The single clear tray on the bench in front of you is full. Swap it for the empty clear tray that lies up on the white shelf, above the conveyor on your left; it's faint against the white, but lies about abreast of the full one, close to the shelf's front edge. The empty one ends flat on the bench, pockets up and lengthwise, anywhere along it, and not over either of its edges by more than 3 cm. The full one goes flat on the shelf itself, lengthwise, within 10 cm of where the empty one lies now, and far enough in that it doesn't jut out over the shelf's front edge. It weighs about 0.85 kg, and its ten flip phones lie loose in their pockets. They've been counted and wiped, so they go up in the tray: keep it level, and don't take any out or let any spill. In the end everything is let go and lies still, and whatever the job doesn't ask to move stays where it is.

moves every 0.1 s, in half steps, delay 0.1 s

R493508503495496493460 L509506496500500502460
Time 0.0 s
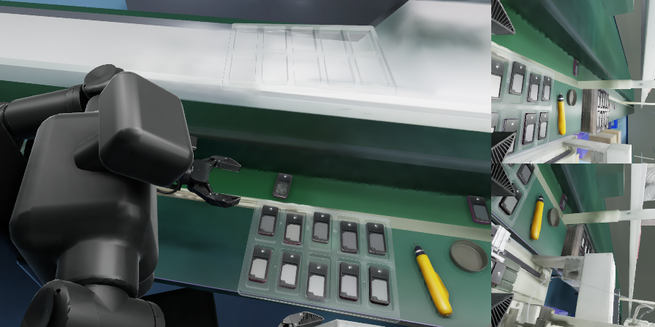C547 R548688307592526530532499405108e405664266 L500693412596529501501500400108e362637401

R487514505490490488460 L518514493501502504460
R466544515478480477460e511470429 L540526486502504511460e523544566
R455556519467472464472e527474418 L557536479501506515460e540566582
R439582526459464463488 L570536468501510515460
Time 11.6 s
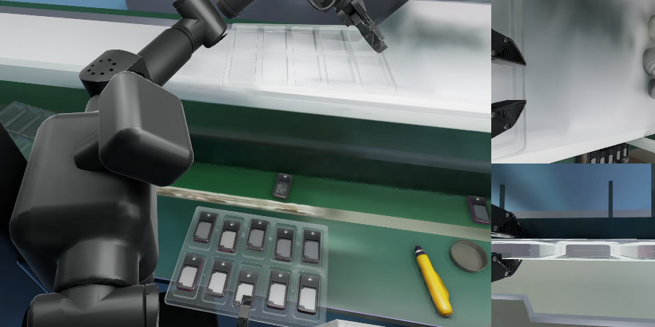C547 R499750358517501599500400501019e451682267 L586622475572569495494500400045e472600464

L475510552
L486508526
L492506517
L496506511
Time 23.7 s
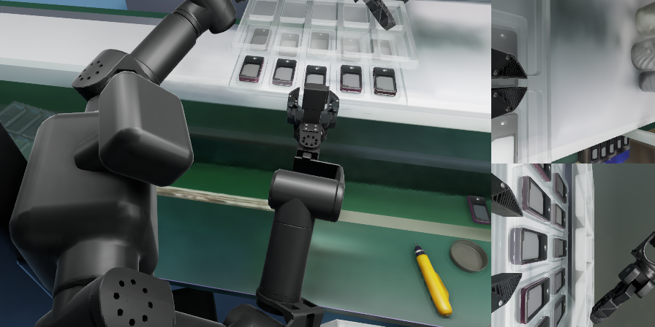C547 R541633439517508598598500483071e503665306 L592612480570571488483500402012e479587455

R500504529e530468502
R503504527
R503504527
R502504529
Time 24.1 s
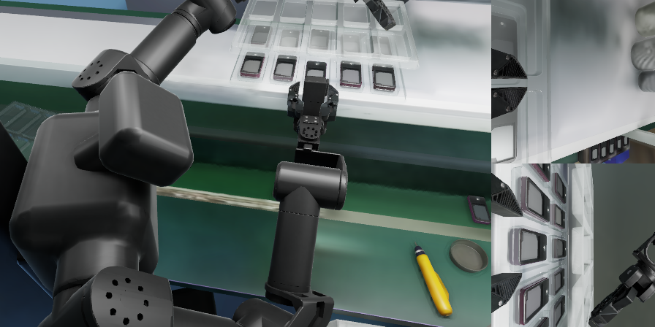C547 R542633445517508598598500483071e508659307 L592612480570571488483500402012e479587455

R501506527e525466505
R501506525e524468503
R500506512
R499506504
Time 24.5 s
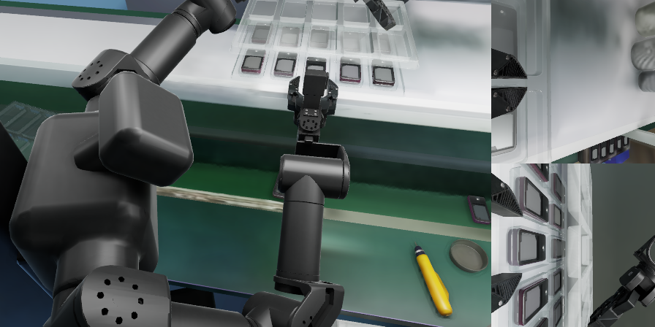C547 R543633450517508598598500483071e511654308 L592612480570571488483500402012e479587455

R500506500
R500506500
R500506500
R500506500
R500506500
R500506500
R496506489
R495504476
R493496445e516496442 L502500488
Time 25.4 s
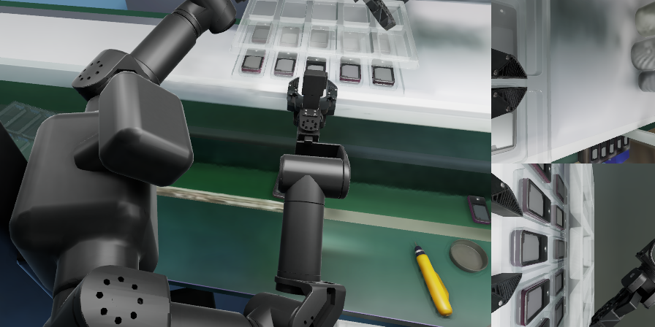C547 R542633450517508598599500483071e512654308 L592612480570571488483500402012e479587455

R490492422e519496418 L505502475
R493498396 L514504442
R490504383 L521506419
R503520378 L527506389
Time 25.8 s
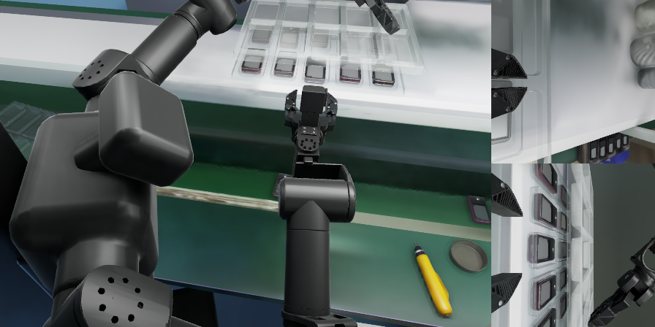C547 R539633432517508598599500483071e513654290 L593612473570571489484500401012e480588455

R508528381 L530506376
R510536382 L531508372
R512538382 L531508372
R512542382 L531508372
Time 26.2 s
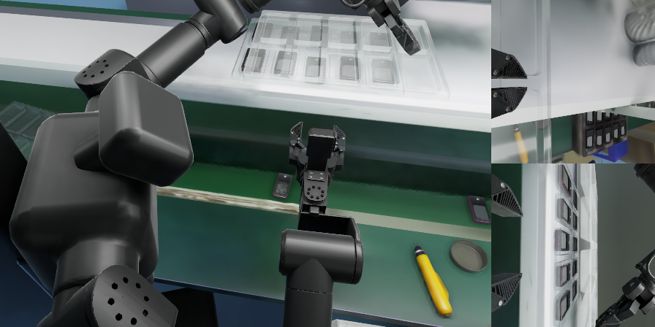C547 R541638408517508598599500483071e507656266 L600614449570571489484501401012e486591450

R514542382e434496396 L531508372
R514542382e428488403 L530510374e540504447
R514542382 L528510375e534498444
R514544382 L530510386
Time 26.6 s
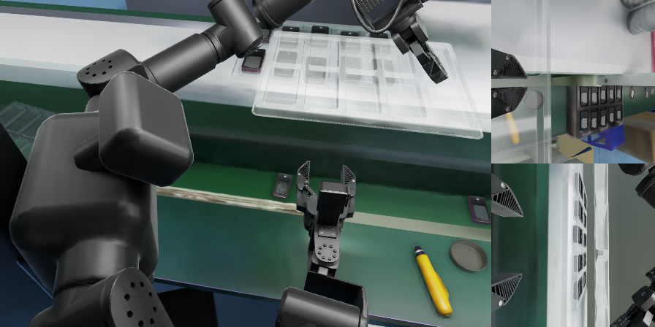C547 R543645384516508598599500484071e494653245 L606615422570570488483500402012e495593439

R512546382 L530508377
R514546382 L530510376
R517548381 L530510377
R516548383 L529528381
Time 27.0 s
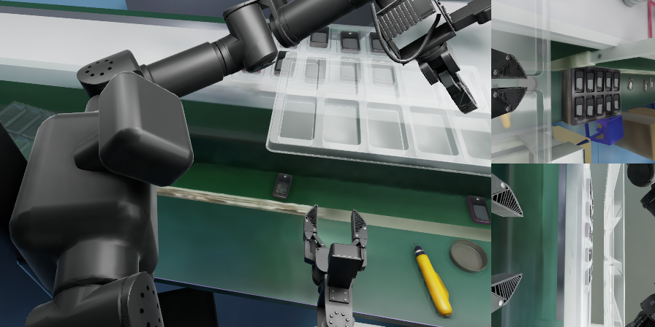C547 R545652361516507598599499484071e482642229 L613617398570570488483501401012e502593425

R514550382e459442461 L528542387
R512546394e469452473 L521582417e515534466
R513540409 L516608442e512556492
R509528438 L512632484
